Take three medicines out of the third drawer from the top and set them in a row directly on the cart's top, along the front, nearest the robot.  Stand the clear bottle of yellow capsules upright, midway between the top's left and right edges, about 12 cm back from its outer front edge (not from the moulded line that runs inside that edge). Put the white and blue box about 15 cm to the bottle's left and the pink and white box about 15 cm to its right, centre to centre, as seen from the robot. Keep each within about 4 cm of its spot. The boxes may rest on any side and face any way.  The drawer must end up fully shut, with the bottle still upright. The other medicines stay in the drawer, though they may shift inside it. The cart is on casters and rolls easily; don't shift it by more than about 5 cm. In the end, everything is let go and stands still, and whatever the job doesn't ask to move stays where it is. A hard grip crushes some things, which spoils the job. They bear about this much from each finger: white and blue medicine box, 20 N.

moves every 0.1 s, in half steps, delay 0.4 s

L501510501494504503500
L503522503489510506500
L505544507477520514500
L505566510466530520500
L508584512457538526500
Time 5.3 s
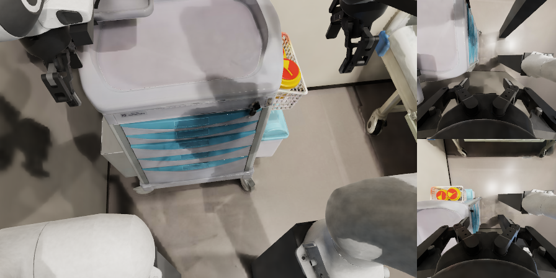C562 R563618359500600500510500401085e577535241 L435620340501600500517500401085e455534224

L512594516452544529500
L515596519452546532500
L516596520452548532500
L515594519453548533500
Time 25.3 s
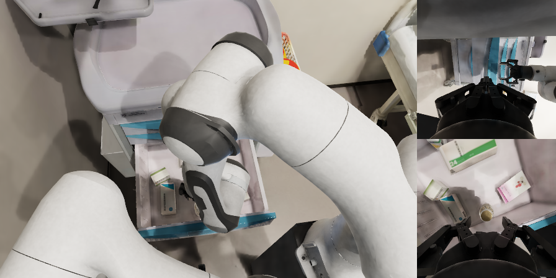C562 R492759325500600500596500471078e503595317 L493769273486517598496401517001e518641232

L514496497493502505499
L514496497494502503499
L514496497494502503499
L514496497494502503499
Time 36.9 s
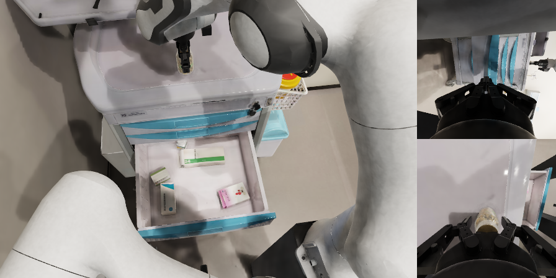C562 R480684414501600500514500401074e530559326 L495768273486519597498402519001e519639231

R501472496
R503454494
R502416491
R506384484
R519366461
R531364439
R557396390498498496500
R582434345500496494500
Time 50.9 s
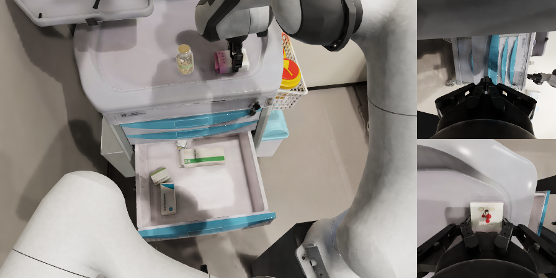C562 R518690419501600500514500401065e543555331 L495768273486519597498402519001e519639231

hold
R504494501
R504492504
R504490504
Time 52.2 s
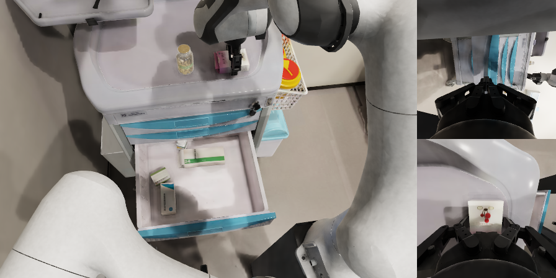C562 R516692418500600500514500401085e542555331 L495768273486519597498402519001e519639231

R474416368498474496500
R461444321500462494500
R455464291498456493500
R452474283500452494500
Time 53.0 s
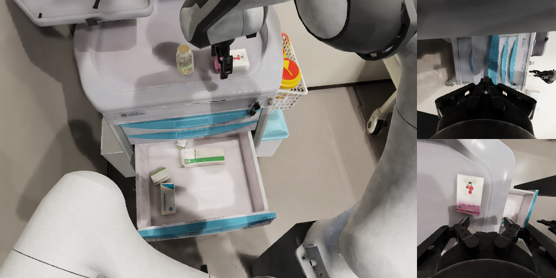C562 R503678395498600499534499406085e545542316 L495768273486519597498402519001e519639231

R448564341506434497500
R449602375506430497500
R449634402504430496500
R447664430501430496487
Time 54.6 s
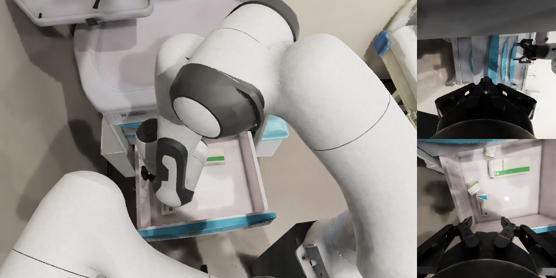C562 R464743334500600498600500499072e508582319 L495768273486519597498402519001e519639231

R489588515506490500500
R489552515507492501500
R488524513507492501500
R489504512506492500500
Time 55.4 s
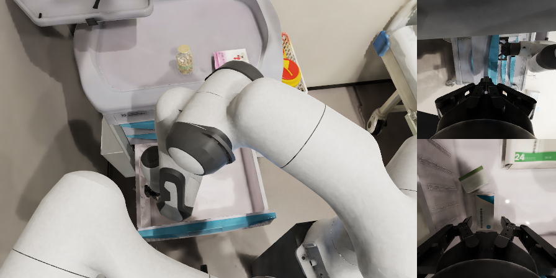C562 R461774334500600498600500508072e503612319 L495768273486519597498402519001e519639231

R500496506504492498500
R500496506504492498500
R500496506504492498500
R500496506504492498500
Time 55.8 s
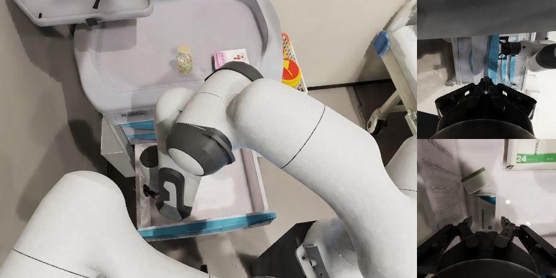C562 R460774334499600498600501509072e503612319 L495768273486519597498402519001e519639231

R500496506504494498500
R502496504
R499496501
R500496500
R499496499
R500496500
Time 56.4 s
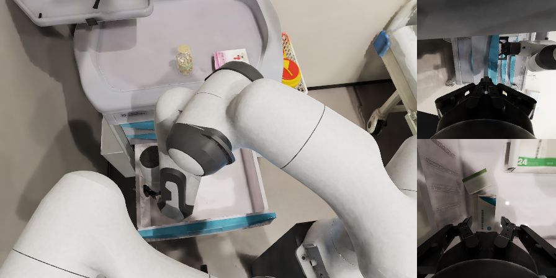C562 R460774335500600499599500513072e503612319 L495768273486519597498402519001e519639231

R500496500
R500496500
R500496500
R500496500
R500496500
R500496500
R500496500
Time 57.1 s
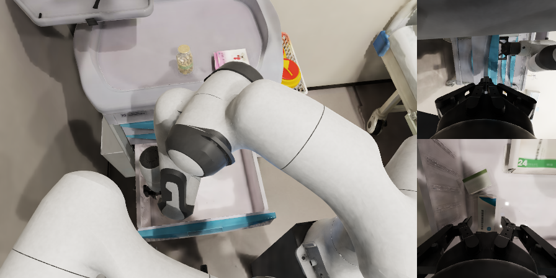C562 R460774335500600500599500513072e503612319 L495768273486519597498402519001e519639231

R500496500
R497510503
R497524506499504499500
R497544506
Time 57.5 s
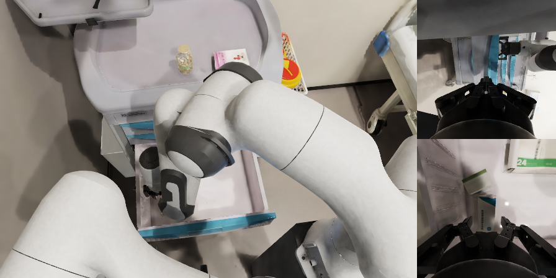C562 R460774335500600500599500512072e502612318 L495768273486519597498402519001e519639231

R499564504
R500574503
R500578500
R500570500
R500560500
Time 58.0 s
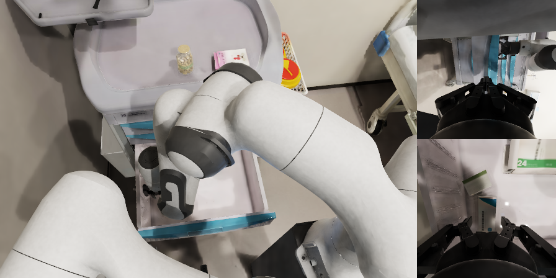C562 R459775336500600501599499511072e503614318 L495768273486519597498402519001e519639231

R497542500
R497530500
R497520500
R497516500
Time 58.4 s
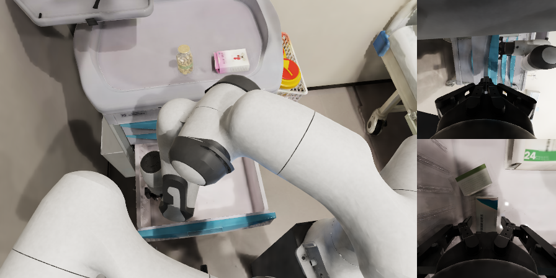C562 R460783335501600501599499511072e503621318 L495768273486519597498402519001e519639231

R499514499
R501516499
R503516497
R504516496
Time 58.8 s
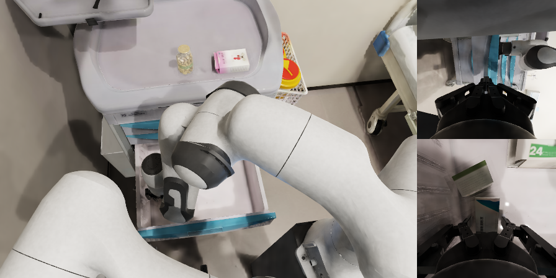C562 R459785336500600501599500511072e504624318 L495768273486519597498402519001e519639231

R504516496
R504516496
R504516496
R504516496
R501516496
R499512499
R497508497
R496502499
R496500499
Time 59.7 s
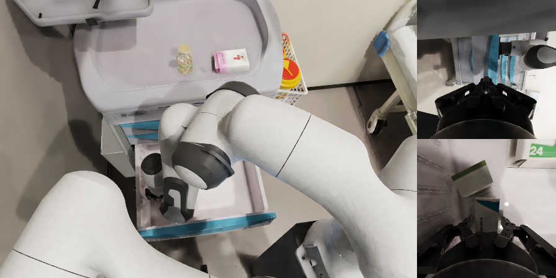C562 R460786336501600501599499511072e504625317 L495768273486519597498402519001e519639231

R496500499
R497500497
R497500497
R498500496
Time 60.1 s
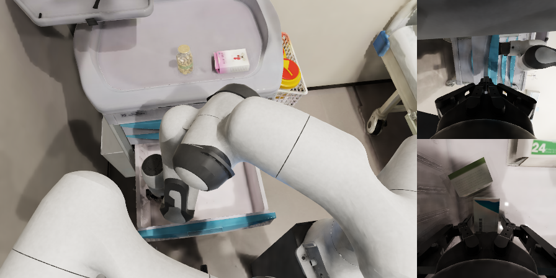C562 R460787336501600501599499511072e504626318 L495768273486519597498402519001e519639231

R498500496
R498500496
R498500496
R498500496
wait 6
R500500500500498500492
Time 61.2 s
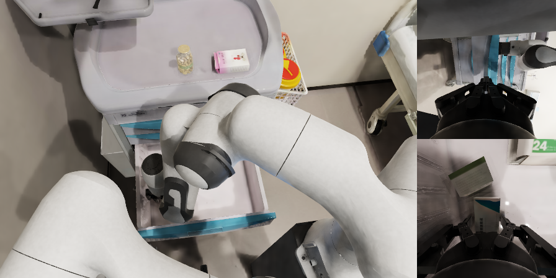C562 R460787335501600500600499510072e504626318 L495768273486519597498402519001e519639231

R500500500500500500492
R500500500500500500492
hold
hold
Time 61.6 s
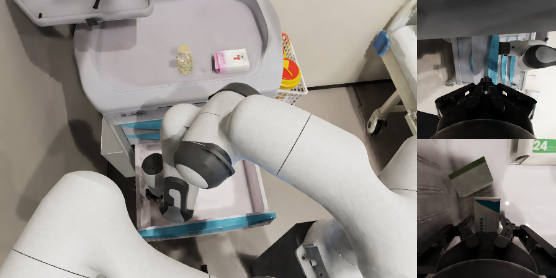C562 R460787335501600500599499510072e505626318 L495768273486519597498402519001e519639231

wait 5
R500500500501500501486
R500500500501500501486
R500500500501500501486
hold
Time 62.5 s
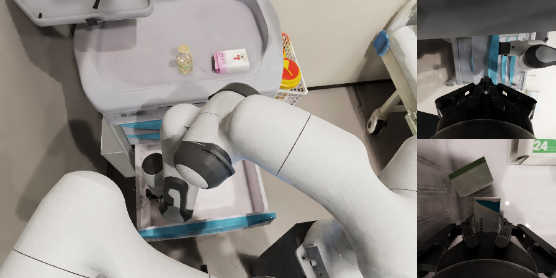C562 R460787335501600500599500510064e505626318 L495768273486519597498402519001e519639231

hold
hold
hold
hold
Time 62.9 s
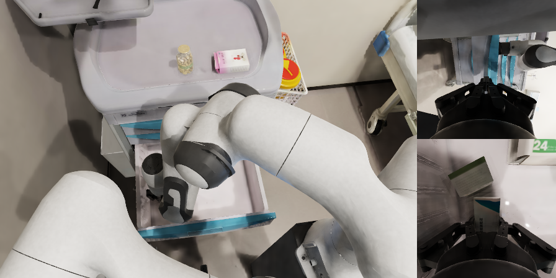C562 R460787335500600500599500510050e505626318 L495768273486519597498402519001e519639231

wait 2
R499484501
R500468503
R502434504
R506402505
R509370508
R513348509500500494500
R519350506498500493500
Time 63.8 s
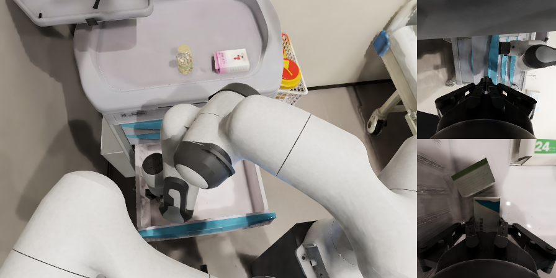C562 R458786336498600500599502510049e504625318 L495768273486519597498402519001e519639231

R526362502498500493500
R532402497497500492500
R535438494497500492500
R534464493497500492500
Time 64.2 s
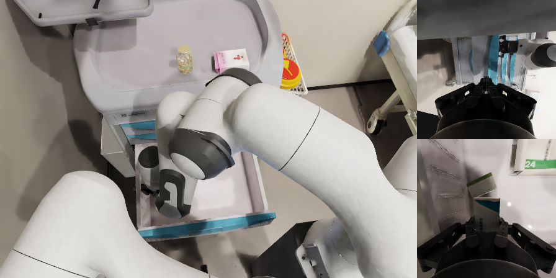C562 R456774337497600501599503511049e503615319 L495768273486519597498402519001e519639231

R531480493497500492500
R525484496498500493500
R521482498498500493500
R518480501
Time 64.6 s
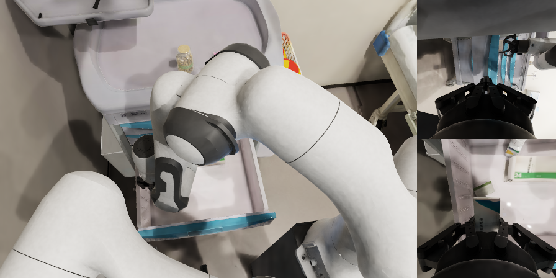C562 R456761338497600501599503510049e503602319 L495768273486519597498402519001e519639231

R518480501
R518480501
R518480501
R518480501
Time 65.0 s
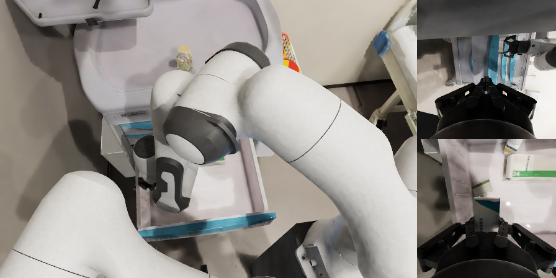C562 R457762337498600501599502510049e503601319 L495768273486519597498402519001e519639231

R516480501
R513482501
R507486501
R504494498
hold
R500504497
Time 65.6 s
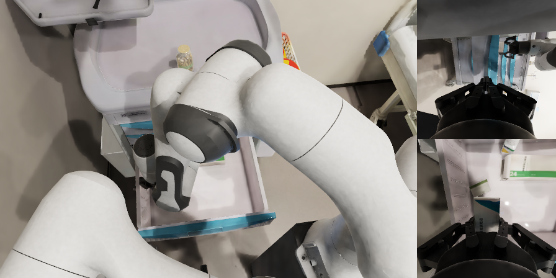C562 R459761338500600500599500510049e504600320 L495768273486519597498402519001e519639231

R500504497
R497504497
R497504497
R496504499
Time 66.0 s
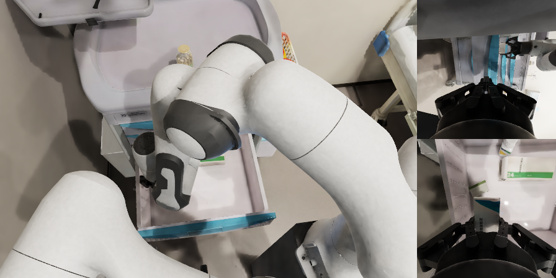C562 R459759338501600500600499510049e504598320 L495768273486519597498402519001e519639231

R496504499
R496504499
R496504499
R496504499
R497488500500506503500
R499472504500516503500
R500440508502532504500
R503410511502546504500
R506382514502558504500
R511366515502566504500
R513356515502570504500
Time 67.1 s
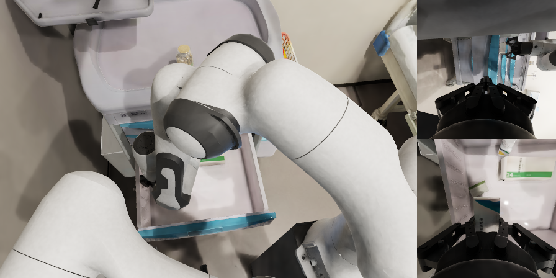C562 R459757338501600500600499505049e505594320 L495768273486519597498402519001e519639231

R518356513503572503500
R520358513501572501500
R520360510501572501500
R517362511503572503500
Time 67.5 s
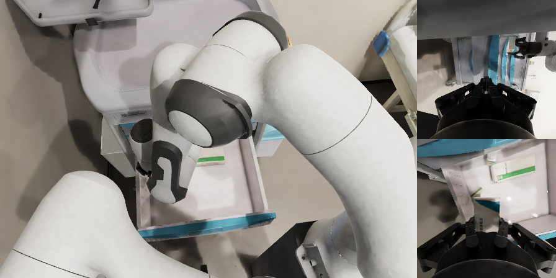C562 R458743341498600501598502481049e507584318 L495768273486519597498402519001e519639231

R516362509503572503500
R513364509503572503500
R510364507503572503500
R506364514503572503500
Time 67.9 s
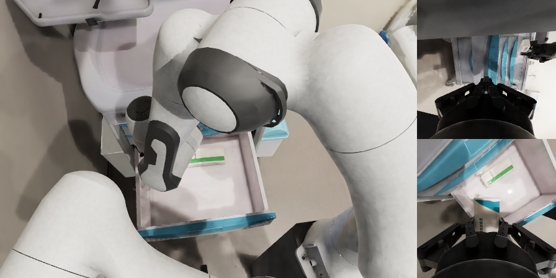C562 R460723345497600503586504449049e513566314 L495768273486519597498402519001e519639231

R502366518502572504500
R492370541502572507500
R483374560502572507500
R468398598502562507500
